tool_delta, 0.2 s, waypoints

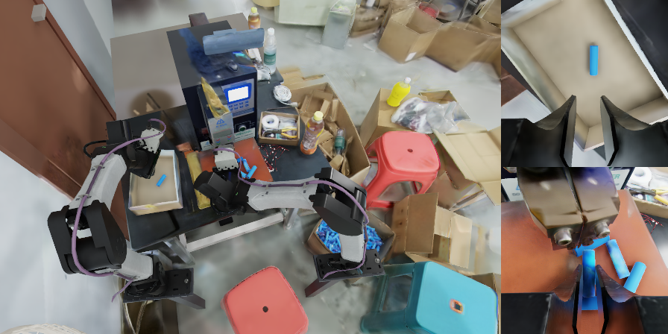R -70 745 461, 0 31 95, 99 -16 5, 13. L -363 760 469, 7 85 52, 91 16 -39, 26. Camera 887, -2 85 53, 100 2 0

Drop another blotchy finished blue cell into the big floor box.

R511502478500500500487 L495509488500500500501
